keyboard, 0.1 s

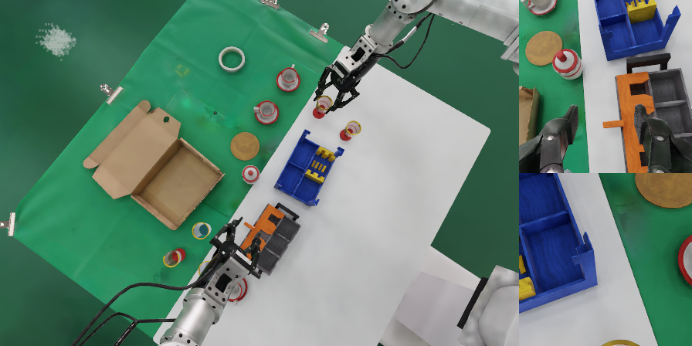R 203 770 336, -28 93 -24, -64 1 77, 47. L -29 696 -40, 29 80 52, 77 12 -63, 53. Camera 886, 0 99 15, 100 0 0

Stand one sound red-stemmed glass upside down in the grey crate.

R> r14 s2 k1 j2 x15 L> d2 r7 w2 i2 e1 j1 z2
